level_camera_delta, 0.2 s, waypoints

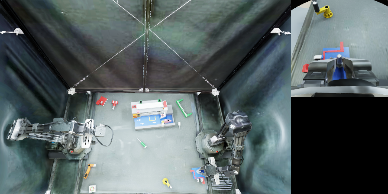R 384 1153 30, -70 71 -4, -5 0 100, 9. L -255 967 205, 30 96 0, 0 0 100, 48. Camera 1219, 3 90 43, 100 -3 0

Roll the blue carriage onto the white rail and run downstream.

R500492495498500500491 L500500500500500500499
